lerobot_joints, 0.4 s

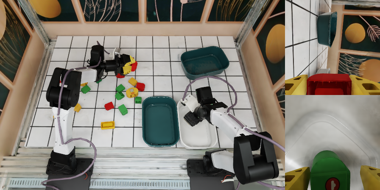R joints 12 71 31 -28 -2 -33, 244 -255 36, 35 9 -93, 66 -73 18, 59. L joints -12 129 78 26 63 -68, 478 46 116, 21 -96 -18, 6 -17 98, 47. Camera -163 -23 964, 48 2 -88, 1 -100 -1
{"right_j1.pos": 12.0, "right_j2.pos": 71.2, "right_j3.pos": 31.2, "right_j4.pos": -28.4, "right_j5.pos": -2.2, "right_j6.pos": -32.8, "right_grip.pos": 63, "left_j1.pos": -11.9, "left_j2.pos": 129.1, "left_j3.pos": 78.1, "left_j4.pos": 25.6, "left_j5.pos": 62.8, "left_j6.pos": -68.2, "left_grip.pos": 51}

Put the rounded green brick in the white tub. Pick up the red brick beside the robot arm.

{"right_j1.pos": 9.8, "right_j2.pos": 65.6, "right_j3.pos": 34.9, "right_j4.pos": -36.1, "right_j5.pos": -6.0, "right_j6.pos": -34.6, "right_grip.pos": 64, "left_j1.pos": -12.0, "left_j2.pos": 129.2, "left_j3.pos": 78.1, "left_j4.pos": 25.7, "left_j5.pos": 62.8, "left_j6.pos": -68.1, "left_grip.pos": 4}
